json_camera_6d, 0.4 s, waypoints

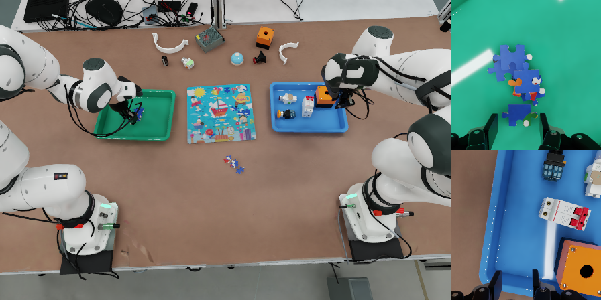R 445 -189 1093, 1 41 91, -18 -90 41, 36. L -430 -137 1223, 2 43 90, 81 52 -27, 49. Camera 1076, -1 -41 -91
{"right": {"position": [0.445, -0.189, 1.093], "rotation": [-0.984, 0.167, -0.064, -0.179, -0.896, 0.407], "gripper": 0.036}, "left": {"position": [-0.430, -0.137, 1.223], "rotation": [0.585, -0.739, 0.336, 0.811, 0.519, -0.269], "gripper": 0.049}}

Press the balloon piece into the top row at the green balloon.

{"right": {"position": [0.445, -0.189, 1.093], "rotation": [-0.984, 0.168, -0.066, -0.180, -0.896, 0.406], "gripper": 0.036}, "left": {"position": [-0.431, -0.138, 1.224], "rotation": [0.581, -0.743, 0.332, 0.814, 0.524, -0.250], "gripper": 0.048}}
